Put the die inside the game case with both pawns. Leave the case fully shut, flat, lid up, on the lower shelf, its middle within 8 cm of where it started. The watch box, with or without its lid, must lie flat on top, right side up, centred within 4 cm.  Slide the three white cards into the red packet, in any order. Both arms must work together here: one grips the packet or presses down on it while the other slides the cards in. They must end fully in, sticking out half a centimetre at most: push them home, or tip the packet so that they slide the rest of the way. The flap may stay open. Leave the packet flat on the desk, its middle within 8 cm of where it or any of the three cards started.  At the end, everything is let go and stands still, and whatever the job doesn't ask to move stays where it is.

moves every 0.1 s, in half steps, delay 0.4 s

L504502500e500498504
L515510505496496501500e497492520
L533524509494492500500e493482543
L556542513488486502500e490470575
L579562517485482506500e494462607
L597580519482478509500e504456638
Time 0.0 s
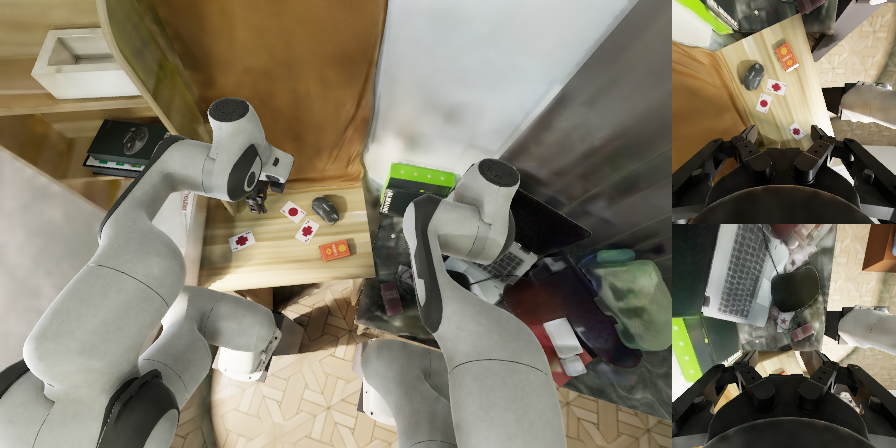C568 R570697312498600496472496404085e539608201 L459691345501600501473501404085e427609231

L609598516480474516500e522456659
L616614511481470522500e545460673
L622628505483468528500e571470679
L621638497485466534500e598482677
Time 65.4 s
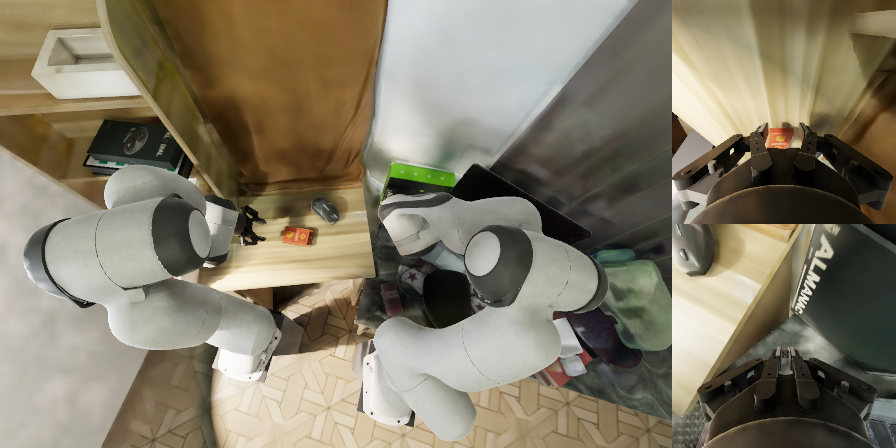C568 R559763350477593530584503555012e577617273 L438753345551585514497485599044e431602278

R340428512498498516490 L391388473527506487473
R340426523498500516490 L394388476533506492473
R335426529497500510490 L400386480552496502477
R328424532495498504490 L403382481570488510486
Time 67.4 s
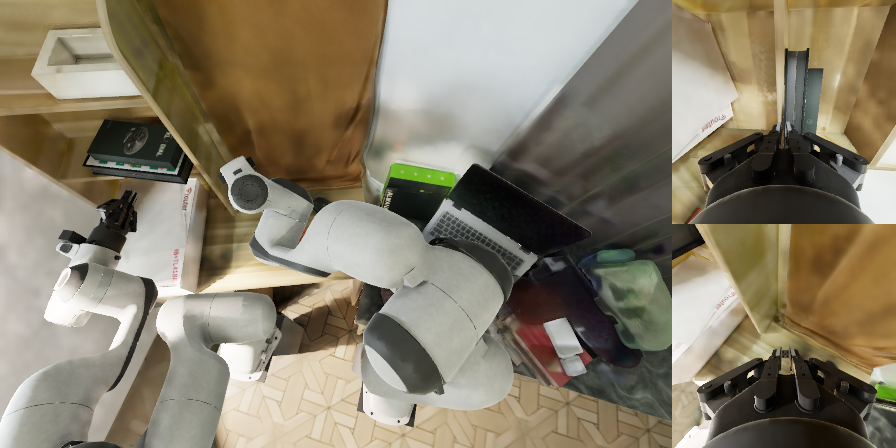C568 R440703354477585548583491555012e535605257 L366687348515507599499400507007e418639198

R368400467541498551490 L502494493
R399428477531496546490 L504494494
R437462488515496533490 L505496496
R463484493505496519490 L507498497
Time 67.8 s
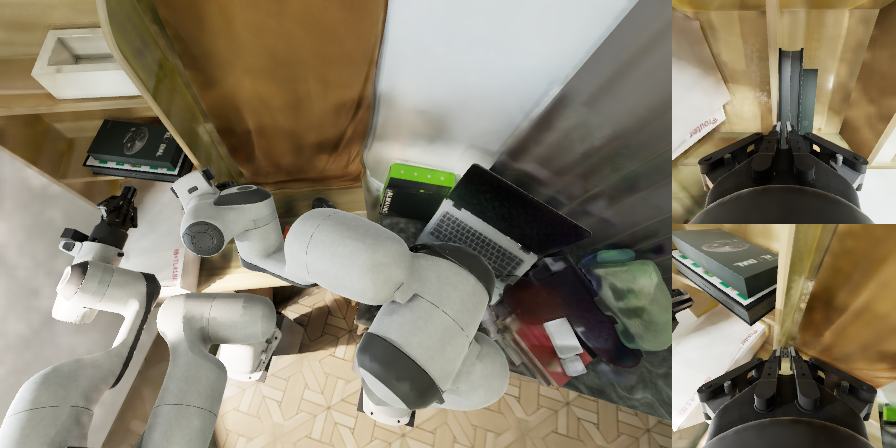C568 R416682349469560573588488547012e531605255 L366685349513502599500400502007e415643196

R474492493500496511490 L508500499
R476494488498496507490 L506500500
R476494483498496505490
R478494481498496505490
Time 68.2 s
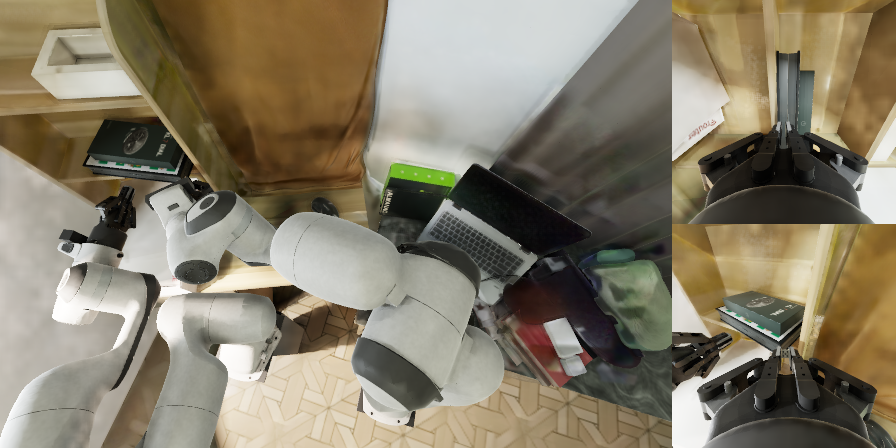C568 R406674347459543580588497547012e529606256 L365684348513500599500400500007e416644196

R480496482
R487498488
R494500496
hold
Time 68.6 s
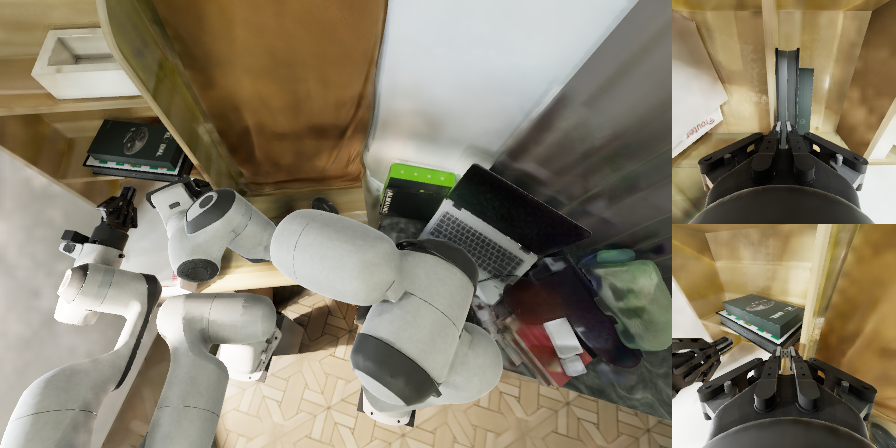C568 R405673347458542580588499547012e529606257 L366684348513500599500400500007e416645195

hold
hold
hold
hold
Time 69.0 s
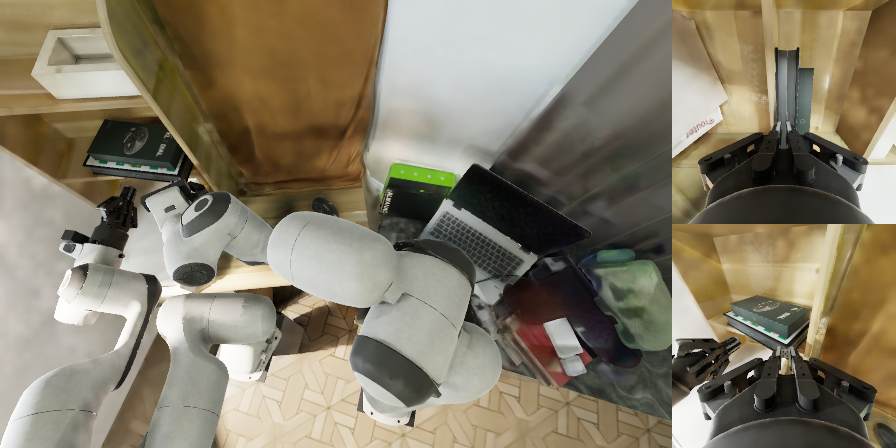C568 R403673346457542580588500548012e528607257 L366684348513499599500400499007e416645195

hold
hold
hold
L503496520
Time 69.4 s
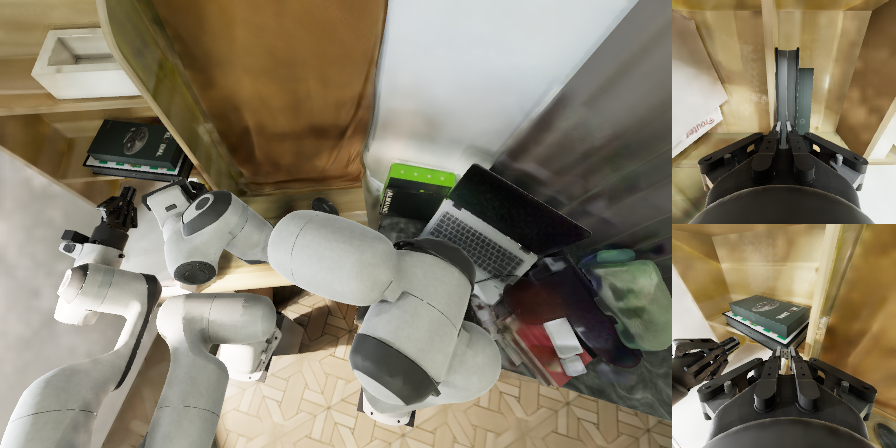C568 R403673346456542579588501548012e528607257 L366684348513499599500400499007e416645196

L508490542497498499500
L510490554
L510490565
L503490559
L498488550e433516521
L493488537e449514517
L492490529
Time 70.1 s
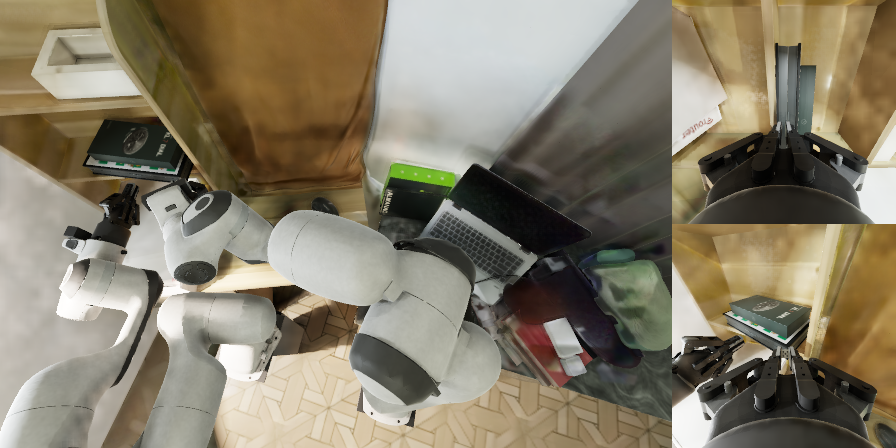C568 R403673346456542579588501548012e528607257 L368684353514501599500400501007e412645197

L490494519
L493494515
L492494514
L492494514
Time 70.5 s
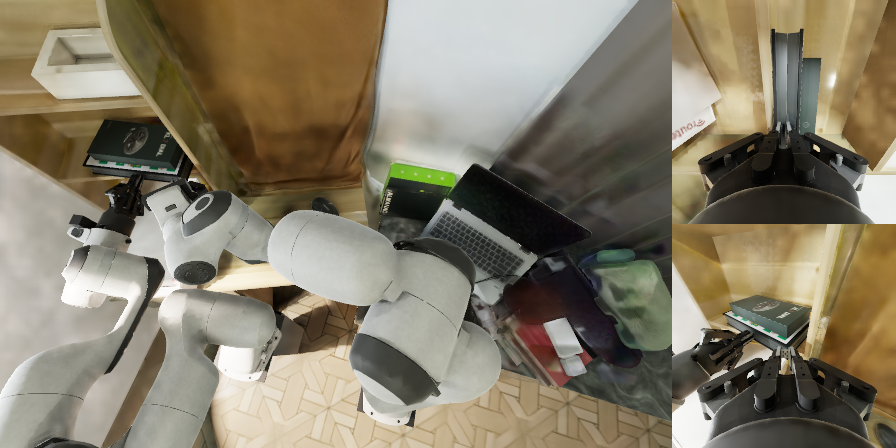C568 R403673346456542579588501548012e528607257 L369684358514501599500400501007e405645199

L492494514
L492494514
L494494513
L497494510
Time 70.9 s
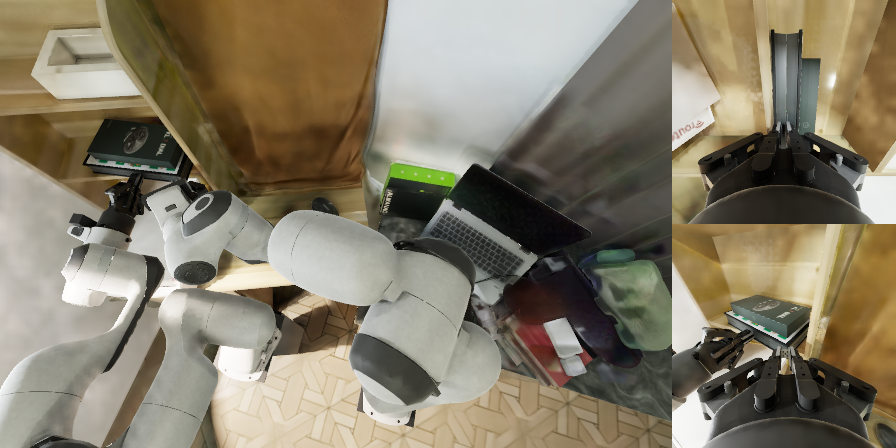C568 R403673346456542579588501548012e528607257 L369684358514501599500400501007e404646200

L498496505
L496496501
L496498500
L497498499
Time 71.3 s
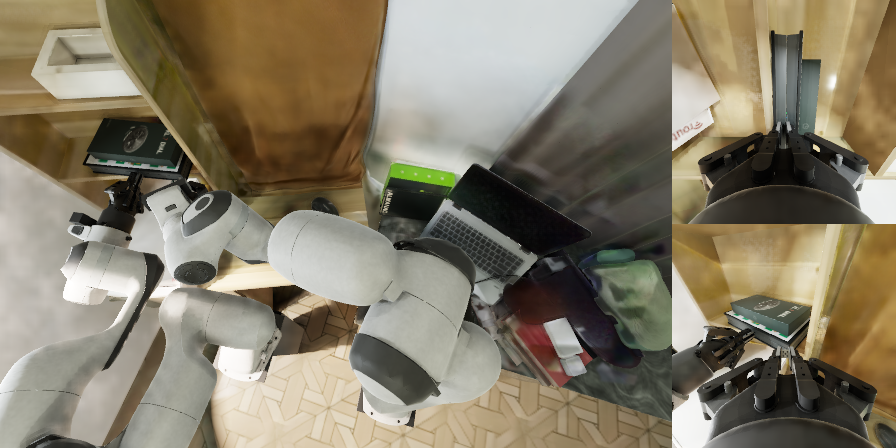C568 R403673346456542579588501548012e528607257 L369683359513501599500400501007e403646200

hold
hold
hold
L502502499498500501511
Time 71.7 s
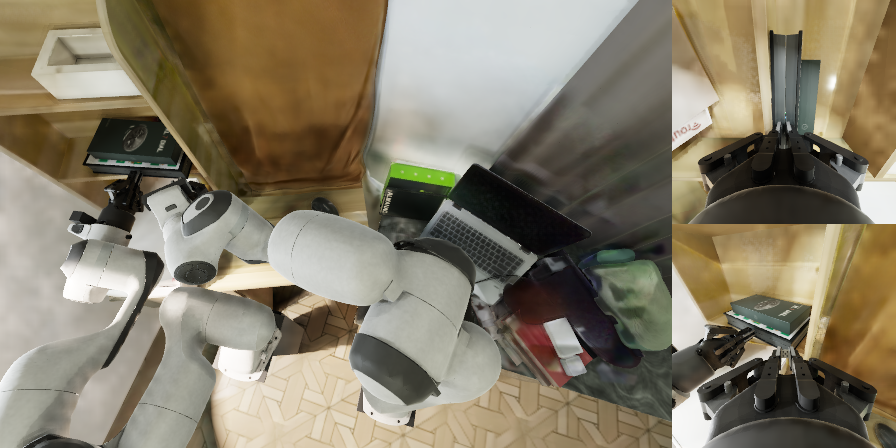C568 R403673346456542579588501548012e528607257 L368683360512501599500400501007e402647200

L502502499496500501511
L503500501496502500507
L503500501
L503498501494502500500
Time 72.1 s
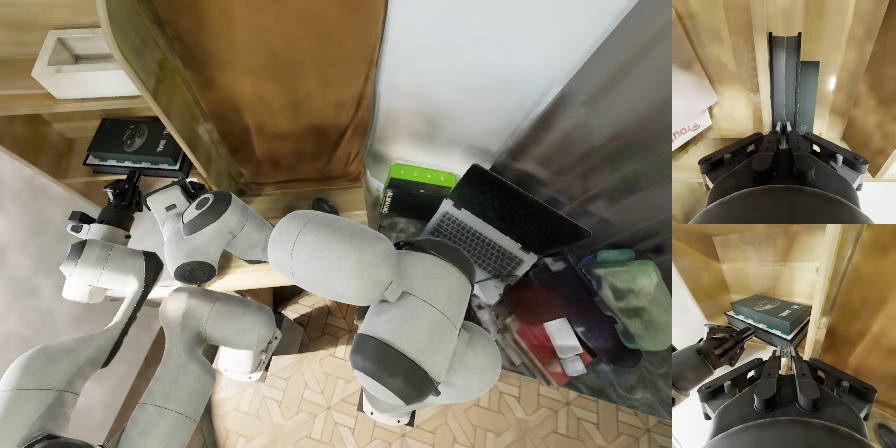C568 R403673346456542579588501548012e528607257 L368683360512501599500400501011e402647200

L503498501491502499500
L503496503489502500500
L503494503489502498500
L501494504487502499507
L501492504487502499507e526446522
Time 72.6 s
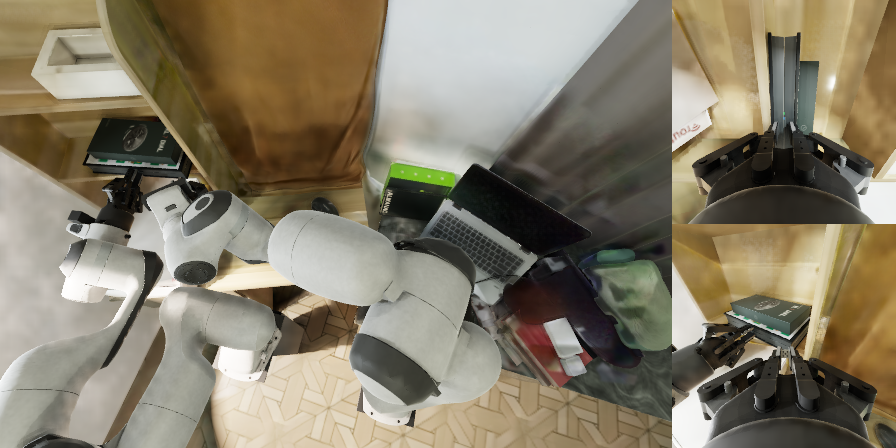C568 R403673346456542579588501548012e528607257 L368683360512501599500400501018e402647201

L500490504487500499509
L497494503487500499500
L497494503487500499507
L495494504486500497500
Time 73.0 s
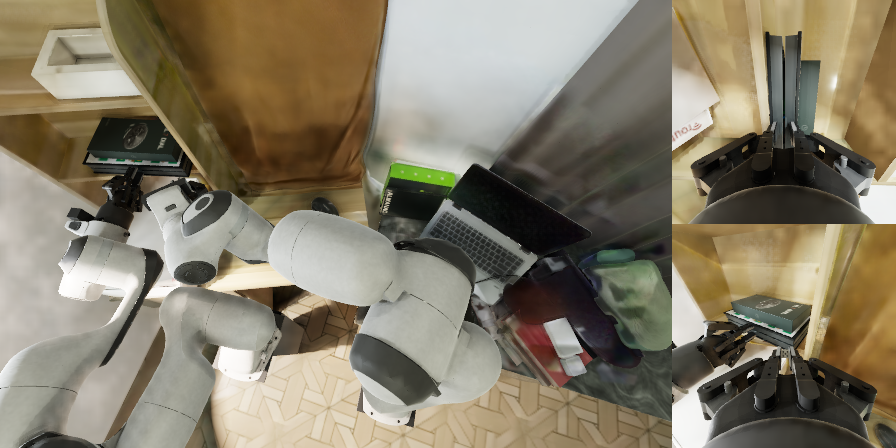C568 R403673346456542579588501548012e528607257 L369681361512505599501400505025e402644202

L496492506486500497509e530440529
L494494507486500497505
L494494507486500497509
L494494507486500497505
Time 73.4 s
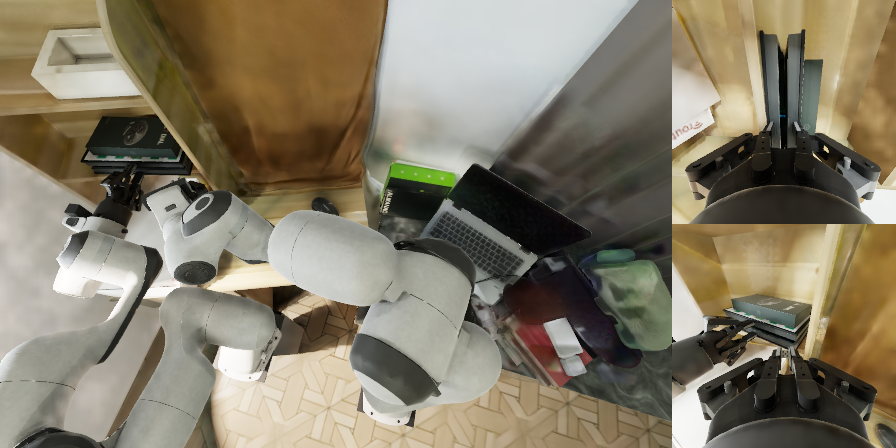C568 R403673346456542579588501548012e528607257 L369680362512509599502400509033e404640203

L494494507486500497508
L494498507486500497505
L495496508489500498509
L495498508490500497500
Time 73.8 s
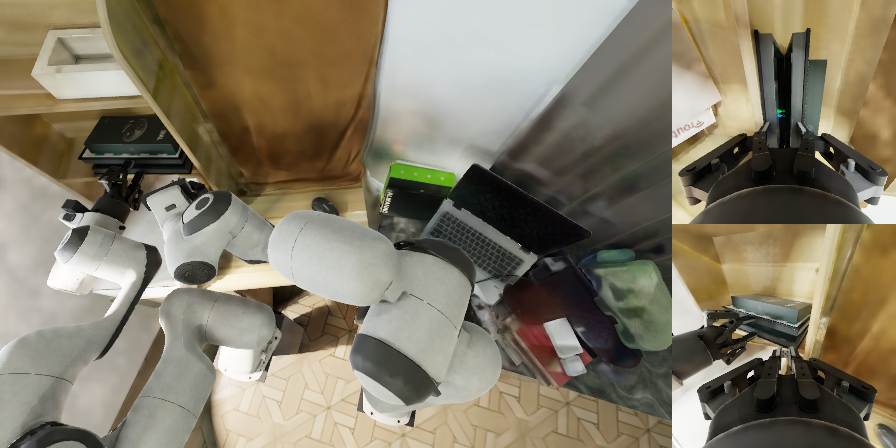C568 R403673346456542579588501548012e528607257 L369679363512513598502401513044e406636205

L494500507490500497507
L494500507490500497500e518464525
L496502506492500497505
L495506504492500497500
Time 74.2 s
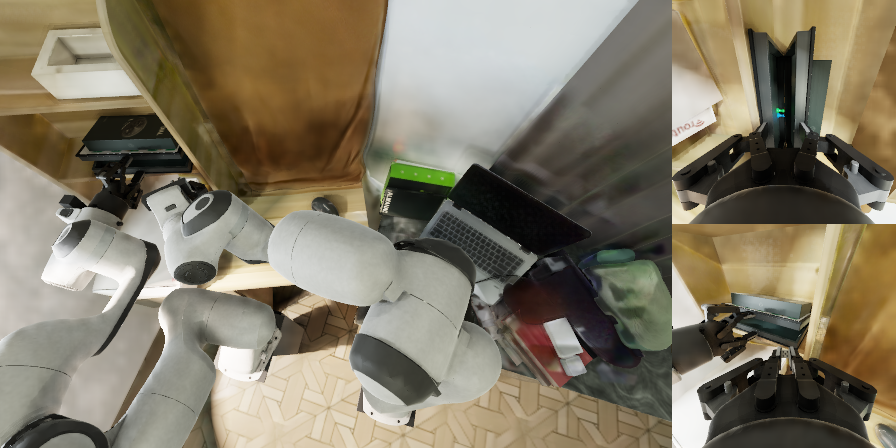C568 R403673346456542579588501548012e528607257 L369678364512516598502401516053e407633207

L495506504492500497500
L495506504494500496500
L495506504494500496500
L495508504494500496500
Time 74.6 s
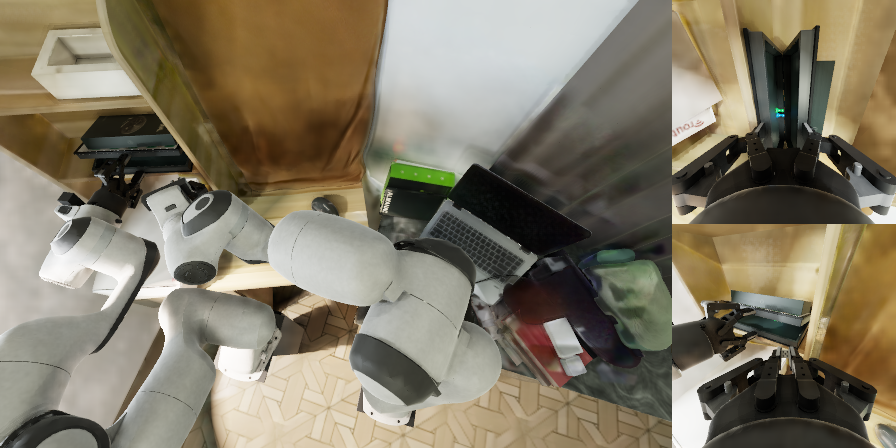C568 R403673346456542579588500548012e528607257 L369677365512517598502402517059e408631208

L497508503494500496500
L497508503
L498508501
L498506501
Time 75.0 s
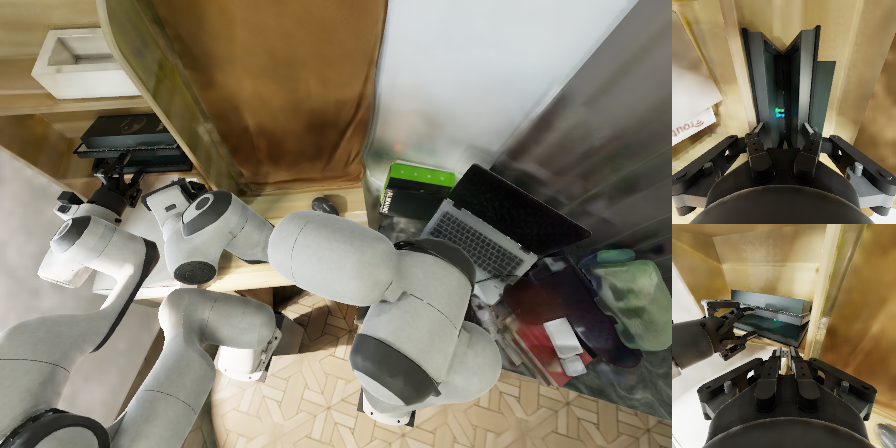C568 R403673346456542579588500548012e528607257 L369677365512518598502402518059e408630209

L499506498
L499506498
L499506498
L499506498
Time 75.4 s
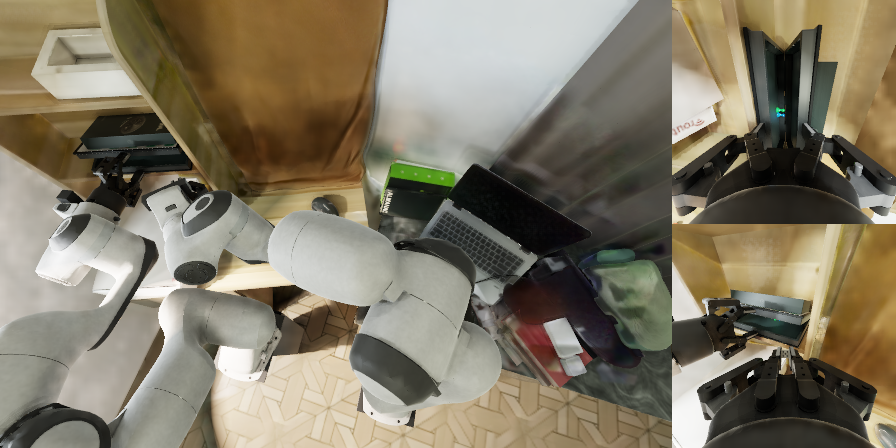C568 R403673346456542579588500548012e528607257 L369677365512519597500402519059e408629210

L499506498
R486502518496510506490 L499506498
R471504537491518510490 L499506498
R456506553485528516490 L499506498
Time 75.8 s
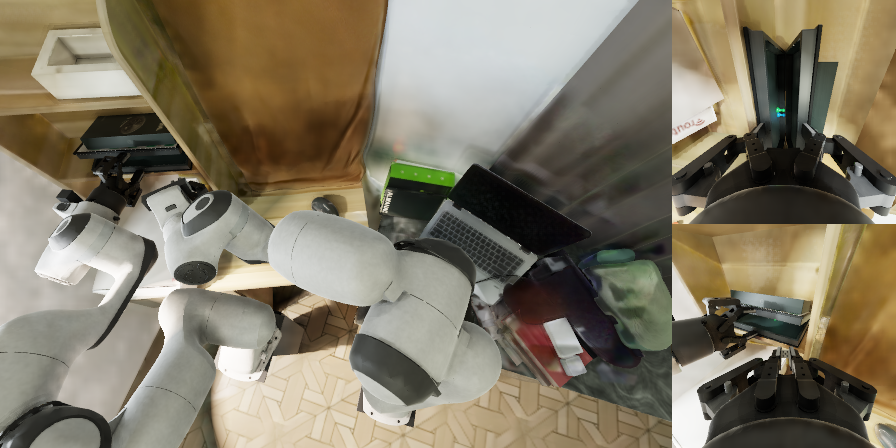C568 R403673346456542579588500548012e528607258 L369677366513520597500402520059e409628211

R438510562481532522490 L499506498
R427518567477534524490 L499506498
R421524569476534526490 L499506498
R431534565480526521490 L499506498
R440540562484518515490 L499506498
R453544557488510509490 L499506498
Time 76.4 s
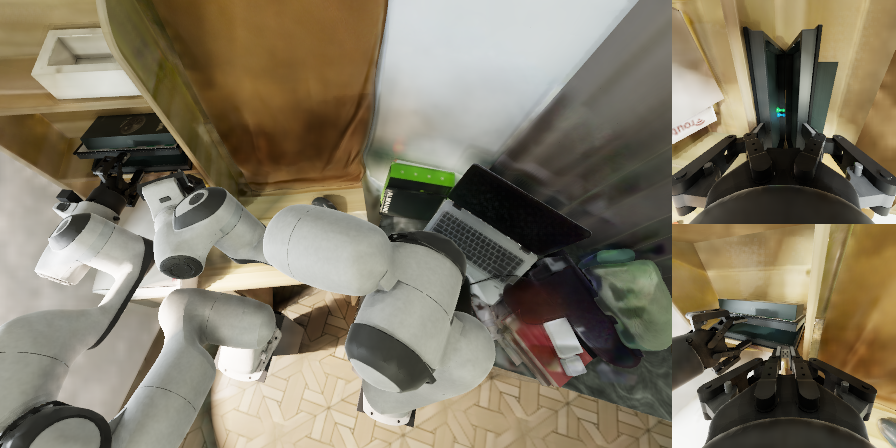C568 R401671353464543583593508536012e525610263 L369677366513520597500402520059e409628211

R461542556491508505490 L499506498
R464536550495506504490 L499506498
R465530548496504501490 L499506498
R466526541 L499506498
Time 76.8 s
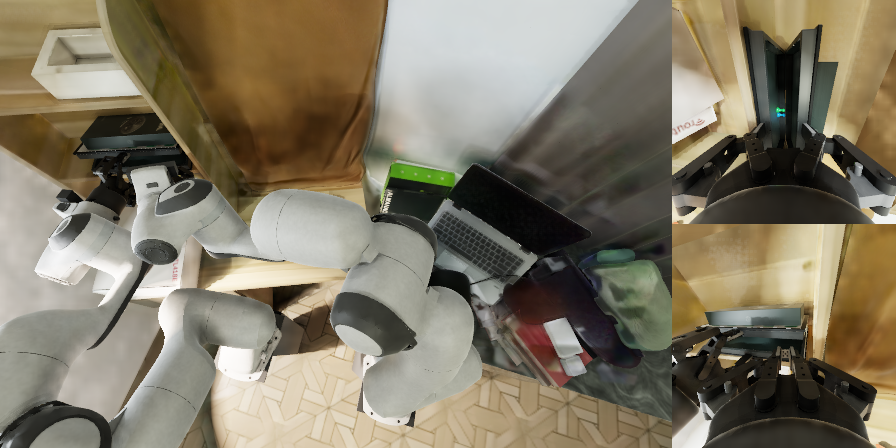C568 R394674360468546583595516527012e521615272 L369677366513520597500402520059e409628211

R467526538 L499506498
R471522530 L499506498
R474520523 L499506498
R477518517 L499506498
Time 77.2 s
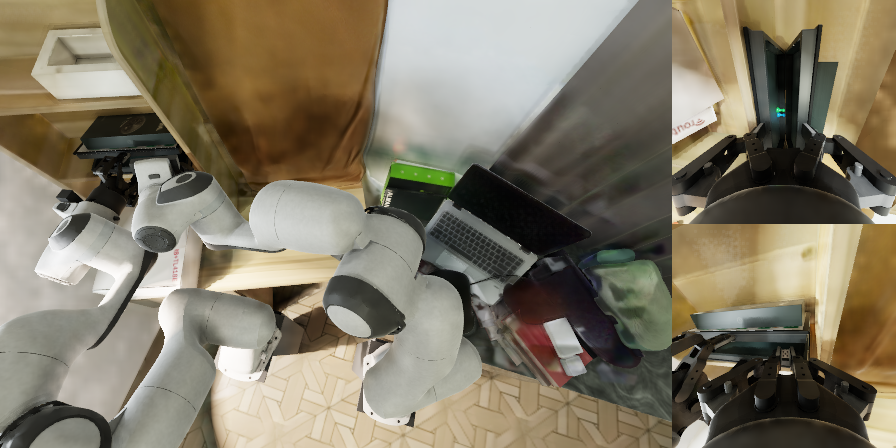C568 R393676365469547582595519526012e519619276 L369677366513520597500402520059e409628211

R479516512 L499506498
R481516512 L499506498
R481516512 L499506498
R483516511 L499506498
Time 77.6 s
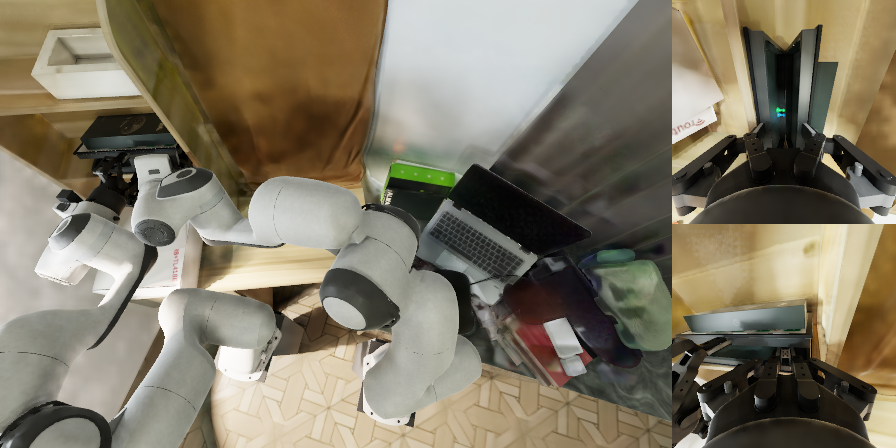C568 R391677368468547582595519525012e517621278 L369677366513520597500402520059e409628211

R488512509 L499506498
R494506507 L499506498
R500498504 L499506498
R503494501 L499506498
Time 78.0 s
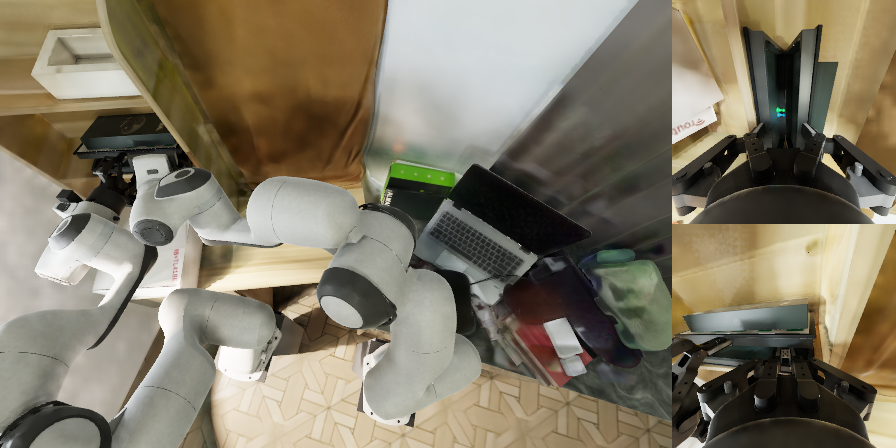C568 R390679368469547582595518525012e516622279 L369677366513520597500402520059e409628211

R504494499 L499506498
R503496497 L499506498
R503498497 L499506498
R503498497 L499506498
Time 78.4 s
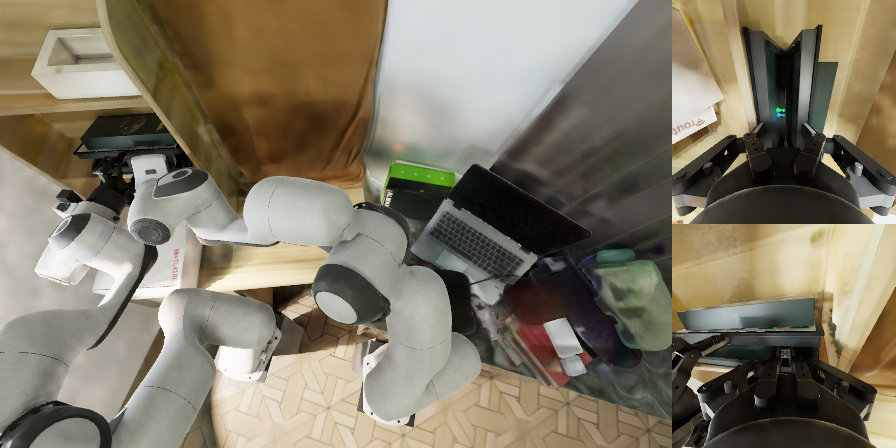C568 R389680370470548582595518525012e514624280 L369677366513520597500402520059e409628211

R503498497 L499506498
R503498497 L499506498
R503498497 L499506498
R503498497 L499506498
R505498496 L499506498
R505498496 L499506498
R505500496 L499506498
R505502496 L499506498
R505502496 L499506498
R503504497 L499506498
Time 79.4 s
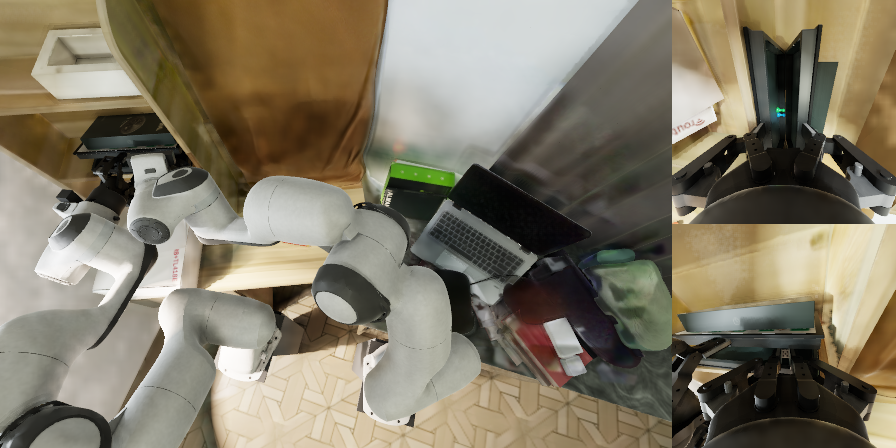C568 R388679370469547583595518525012e514624280 L369677366513520597500402520059e409628211

R504502499 L499506498
L499506498
L499506498
L499506498
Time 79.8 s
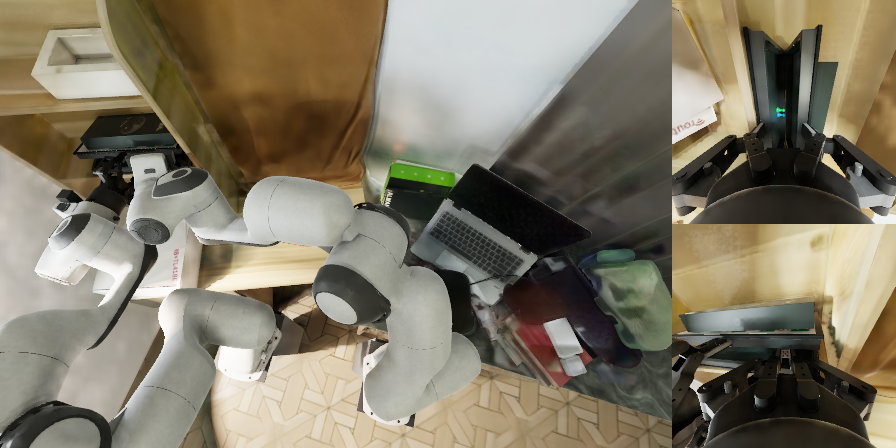C568 R389679369469547583595518525012e515624280 L369677366513520597500402520059e409628211

L499506498
R501502504 L499506498
R502504506 L499506498
R500504506 L499506498
R500504504 L499506498
R497504503501500502514 L499506498
R497504503501500502510 L499506498
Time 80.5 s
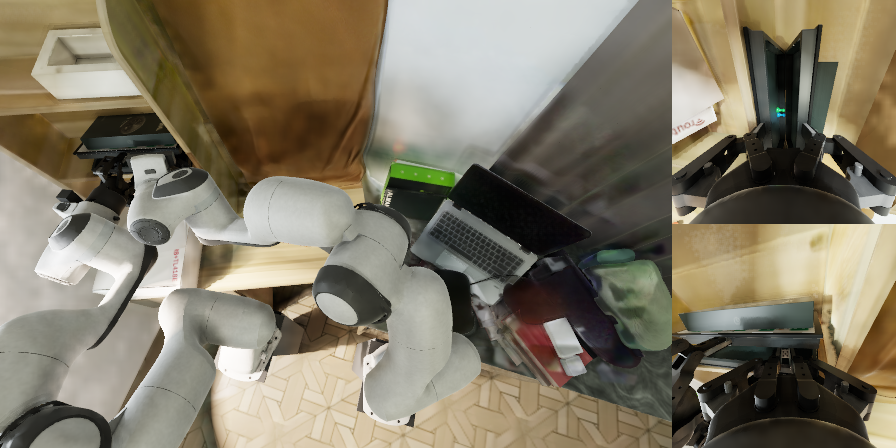C568 R389679369470547583595518525012e515624280 L369677366513520597500402520059e409628211

R496504501501500502511 L499506498
R496502501 L499506498
R498498494 L499506498
R498496488 L499506498
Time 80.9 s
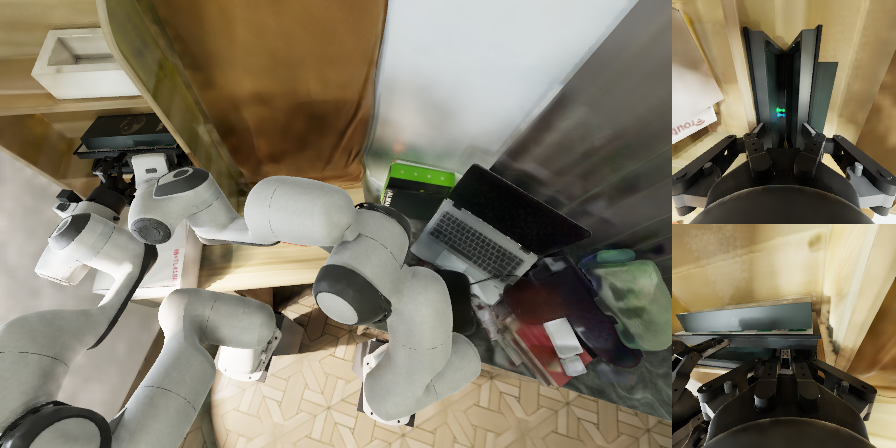C568 R389679370470547583595518525020e515624280 L369677366513520597500402520059e409628211

R504486471 L499506498
R511476455 L499506498
R524462433 L499506498
R536452415 L499506498
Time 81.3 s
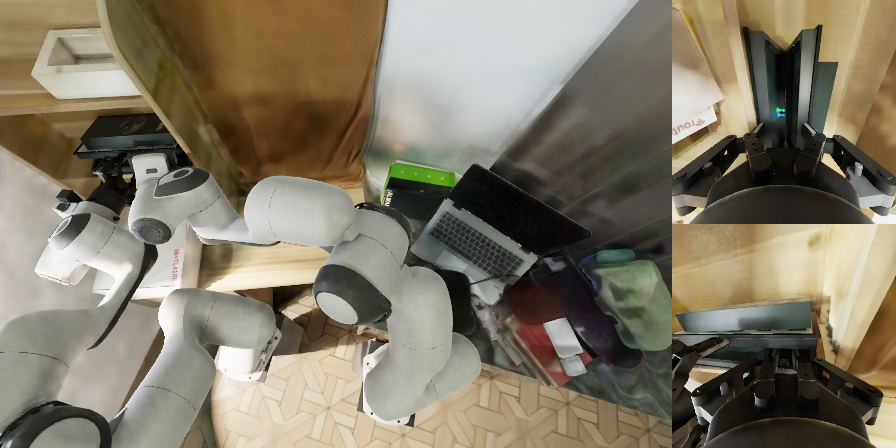C568 R389680370470547583595518525023e515623280 L369677366513520597500402520059e409628211

R556456412498502501540 L499506498
R573462416496502501540 L499506498
R587472424496502501540 L499506498
R593480430496502501540 L499506498
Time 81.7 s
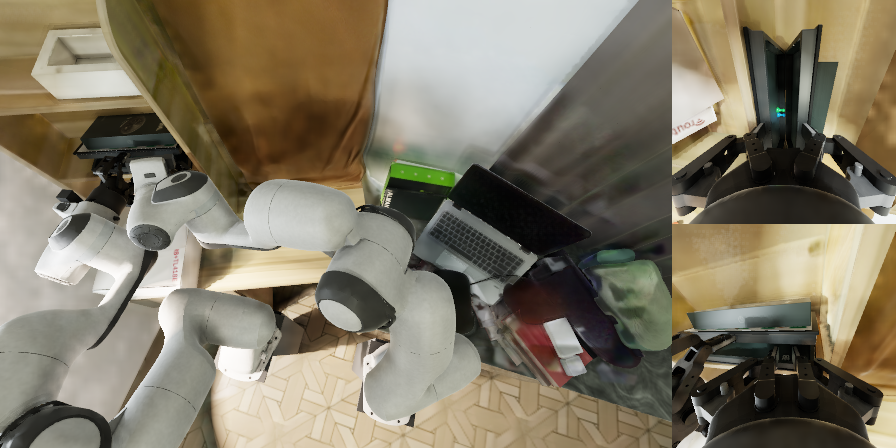C568 R390676364469546583595518526023e517619275 L369677366513520597500402520059e409628211

R572488449498502501534 L499506498
R548494464498502501525 L499506498
R525498475497500503515 L499506498
R508500482495498504506 L499506498
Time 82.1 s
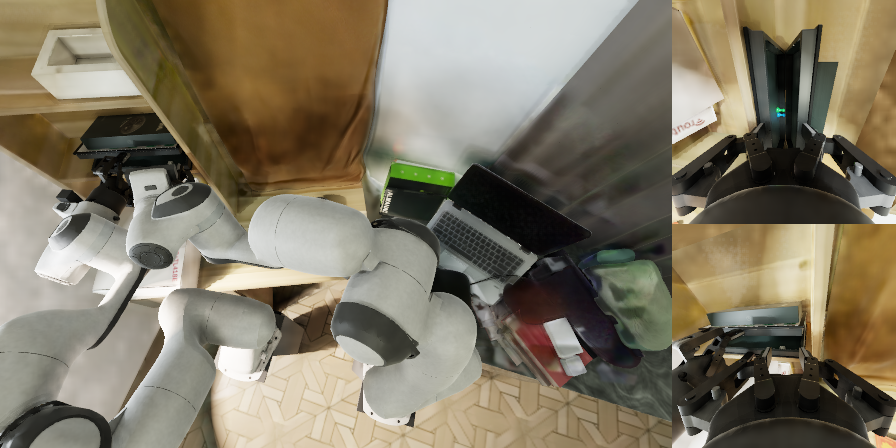C568 R399671354469547583595518525054e523611265 L369677366513520597500402520059e409628211

R501500487495498504500 L499506498
R498500490495498504500 L499506498
R496498491 L499506498
R497496493 L499506498
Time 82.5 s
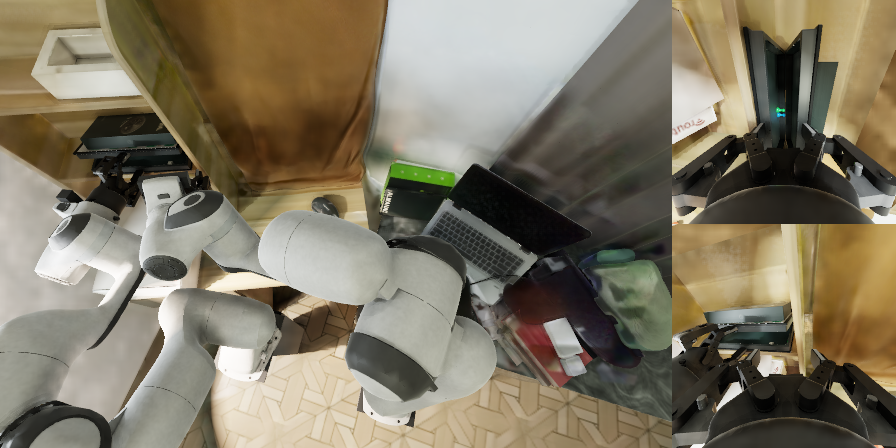C568 R405670351471546584596516524078e526607258 L369677366513520597500402520059e409628211

R498496494 L499506498
L499506498
L499506498
L499506498
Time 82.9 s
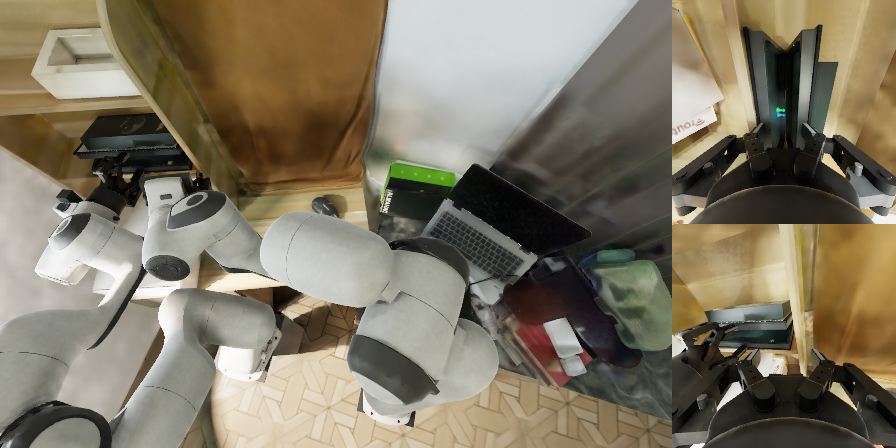C568 R405670349469547583595518525078e527607257 L369677366513520597500402520059e409628211

L499506498
L499506498
L499506496503500501492
L500508494504500500492
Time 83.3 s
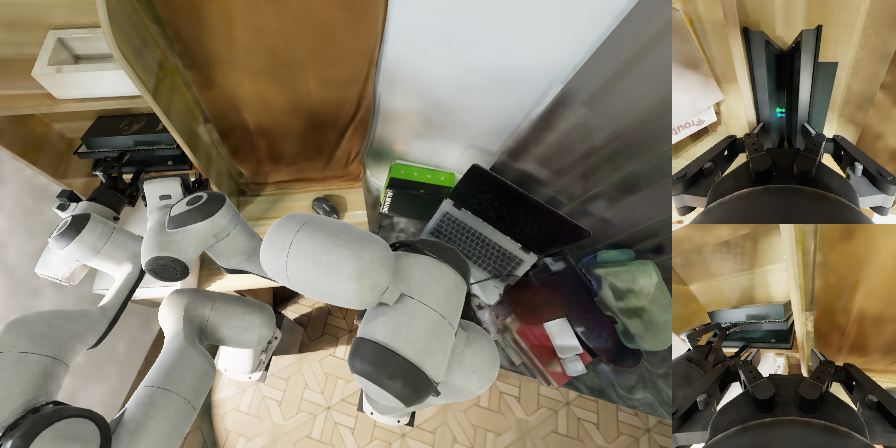C568 R405670349469547583595519525078e527607257 L369677366513520597500402520059e409628211

L499510492509500501488
L500510489513500501493
L502510489518502502488
L507508491520502501492
L512502493522504502488
L518498495524504501492
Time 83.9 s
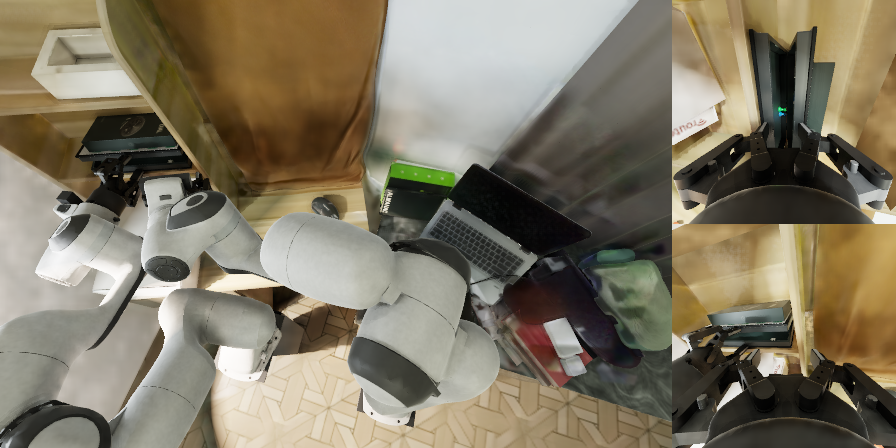C568 R405670349469547583595519525078e527607257 L367679365512519597500402520044e408628211

L518500495526504501489
L520498497526504501494
L520498497526504501491e470564466
L521496498524504501495e473560470
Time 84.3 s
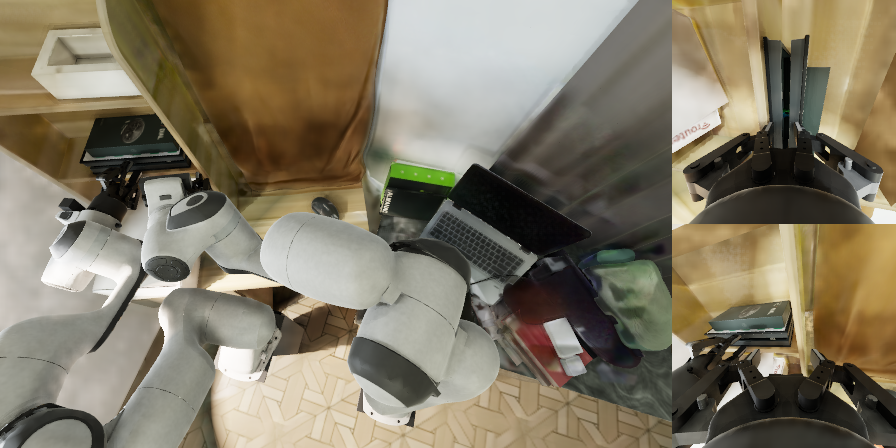C568 R405670349469547583595519525078e527607257 L366682363511515598500401515028e406631209

L523496500520502501491
L524494501517502500495
L525492497513504501494
L524492491513504501500
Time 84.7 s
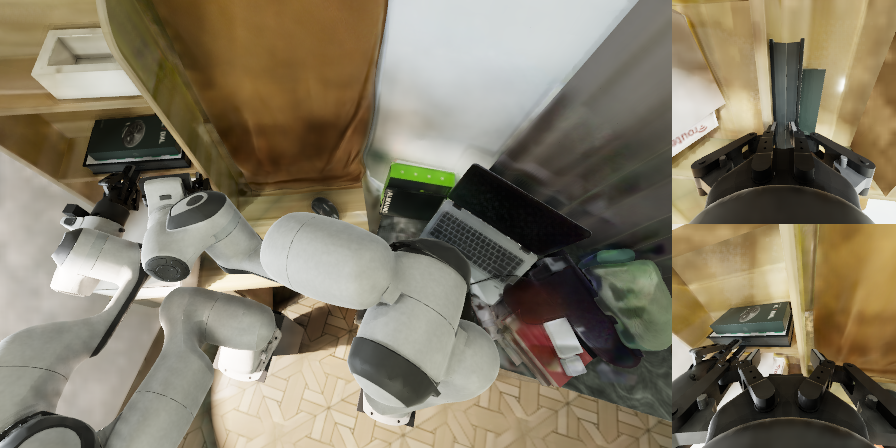C568 R405670349469547583595519525078e527607257 L365683363511509599499400509018e404635207

L520492475511504502500
L519492461511504502500
L516492440510504503536
L515494428509504501536e589510453
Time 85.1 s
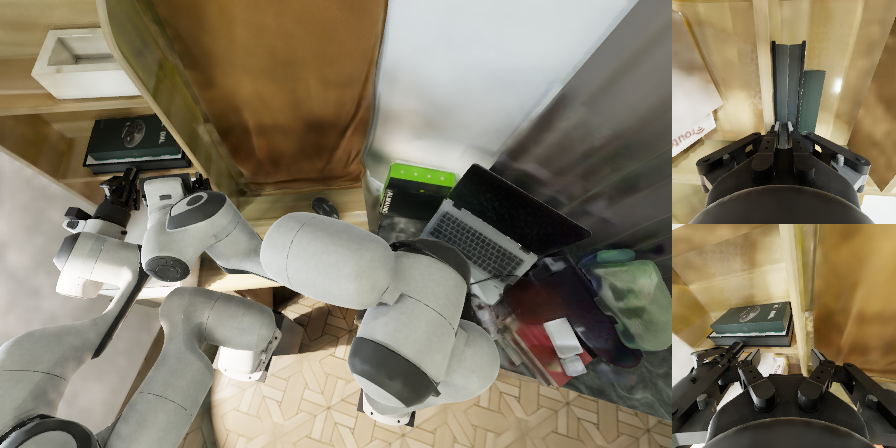C568 R405670349469547583595519525078e527607257 L365684362511505599499400505008e404637206

L517496421508504499540
L519498422506504500540
L524500446503504501540
L527500470503506501539
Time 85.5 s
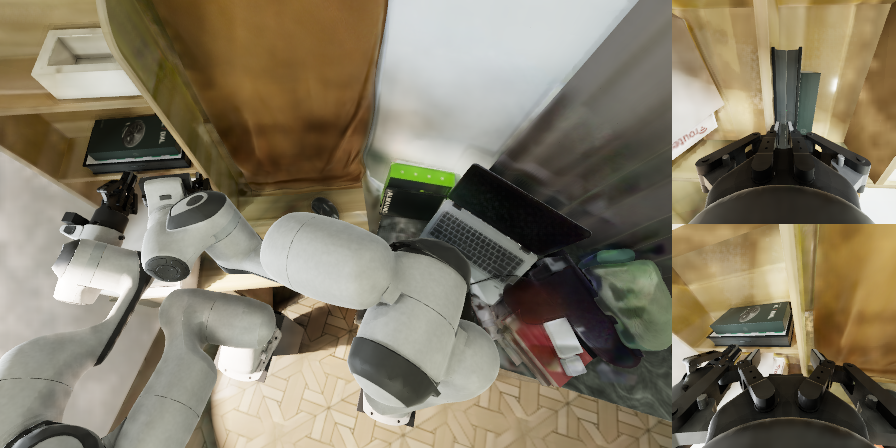C568 R405670349469547583595519525078e527607257 L364683358511504599500400504017e408637204

L531498492501506502531
L531498503501508502522
L530496506501506502513
L527496503501506502500
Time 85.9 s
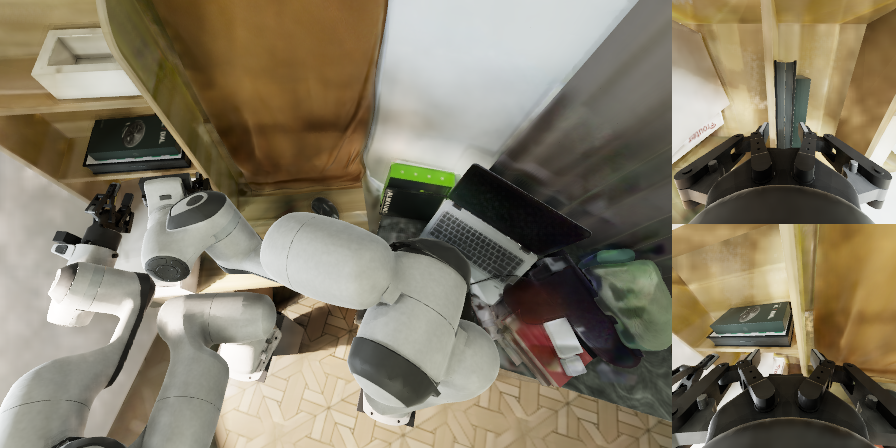C568 R405670349469547583595519525078e527607257 L362683346509501600499400501056e420636200

L522496502
L515496499
L507494497
L502492495
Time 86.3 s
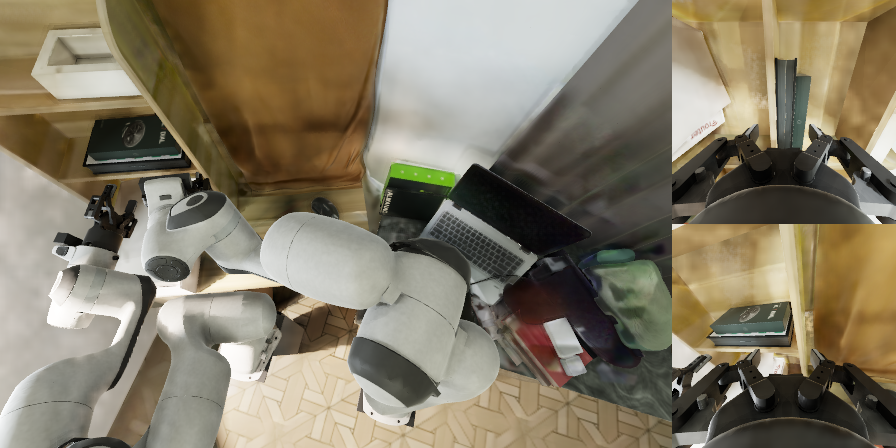C568 R405670349469547583595519525078e527607257 L364683347511502599499400502078e421636200

L500492496
L499492498
L500496500
hold
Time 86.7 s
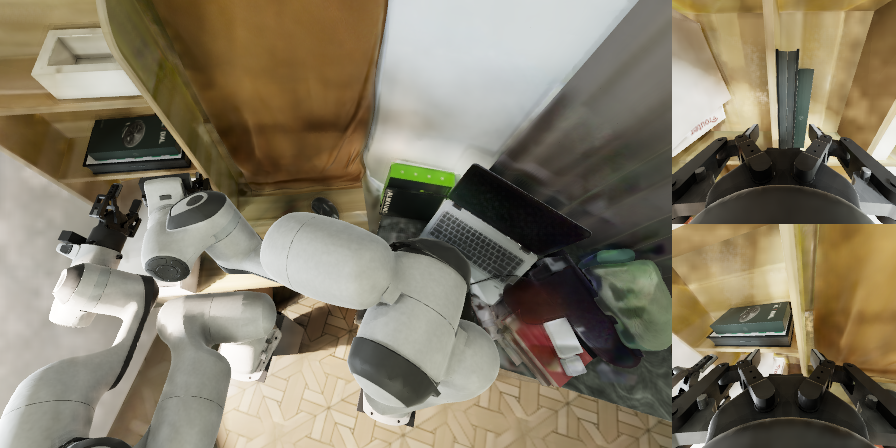C568 R405670349469547583595519525078e527607257 L366684347513502599500400502078e421636200

hold
L498504501
L498504501
L498504501
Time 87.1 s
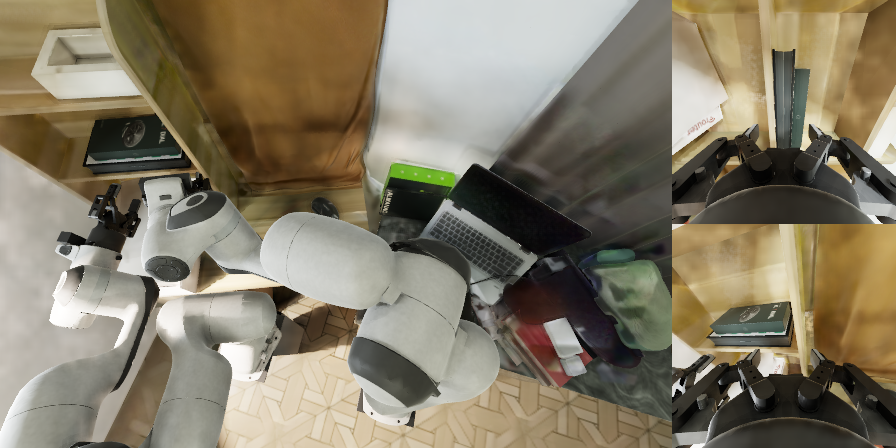C568 R405670349469547583595519525078e527607257 L366682346513500599500400501078e422637198

L498504501
L498504501
L498504501
L498504501
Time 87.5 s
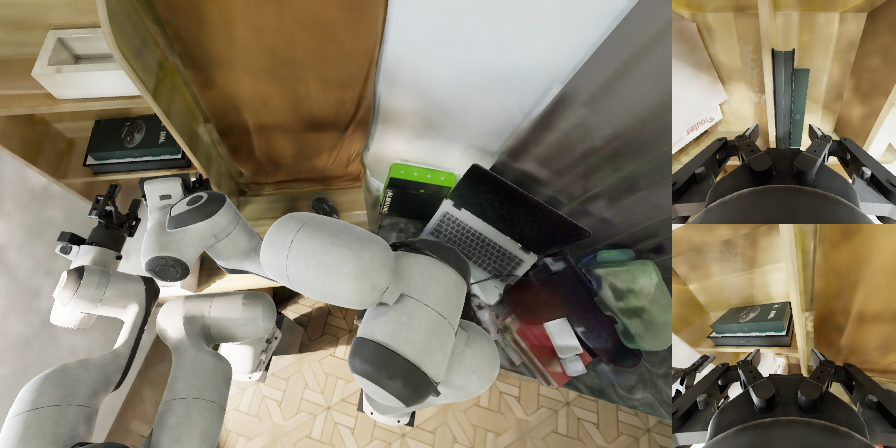C568 R405670349469547583595519525078e527607257 L367682346513500599500400500078e422637198

L498504501
L498504501
hold
hold
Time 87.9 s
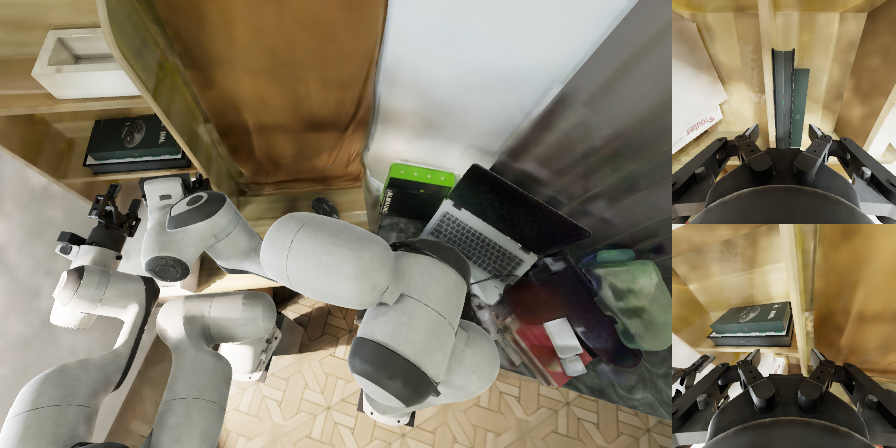C568 R405670349469547583595519525078e527607257 L367682346513500599500400501078e422637198

hold
hold
hold
hold
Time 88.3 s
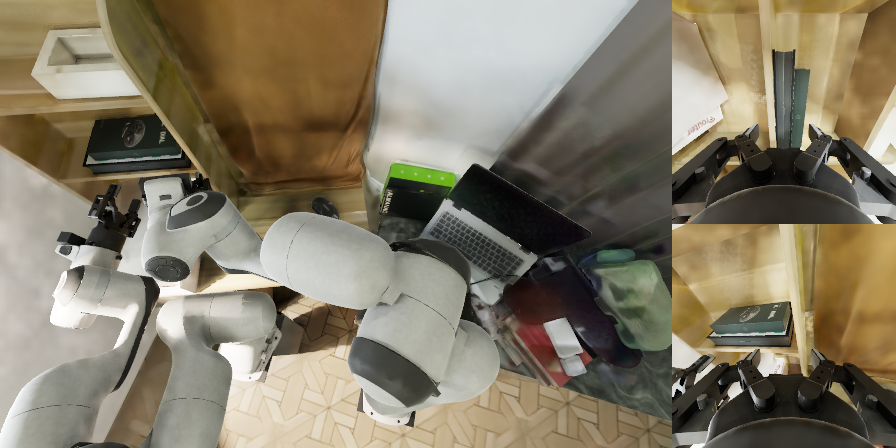C568 R405670349469547583595519525078e527607257 L366682346512501599500400501078e422637198

done
